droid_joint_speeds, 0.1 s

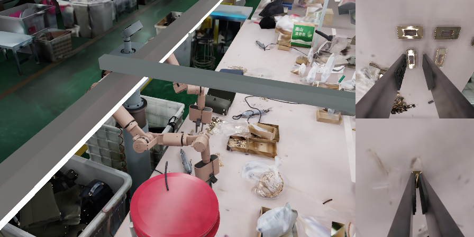R joints -37 79 75 -49 12 90 34, 630 -378 24, 17 -10 -98, -50 -86 0, 5. L joints -126 -102 149 -80 -27 108 23, 424 116 20, -2 0 -100, -100 -3 2, 29. Camera 872 -1534 1286, -28 78 -56, 94 34 0

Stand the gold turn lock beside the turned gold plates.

[0.01, -0.01, -0.01, -0.14, 0.02, 0.13, 0.03, 1.00, -0.02, 0.07, -0.05, -0.18, -0.05, 0.15, -0.02, 0.66]
